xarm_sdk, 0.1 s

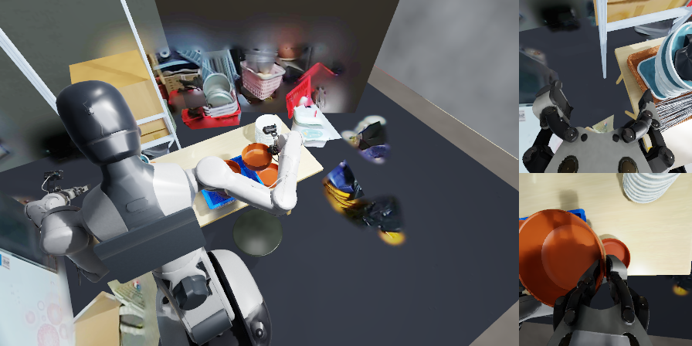R 203 -627 244, 58 9 -81, -4 -99 -14, 9. L 453 342 238, 79 -22 -58, -26 -96 1, 121. Camera -562 -146 1254, 53 -28 -80, -47 -88 0
right.set_servo_cartesian([203.4, -627.4, 244.3, -170.4, -34.6, -8.0])
right.set_gripper_position(67)
left.set_servo_cartesian([452.7, 341.7, 238.2, 179.1, -54.6, -14.5])
left.set_gripper_position(850)

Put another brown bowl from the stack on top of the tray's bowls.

right.set_servo_cartesian([213.2, -593.2, 244.2, -170.5, -34.6, -4.9])
right.set_gripper_position(0)
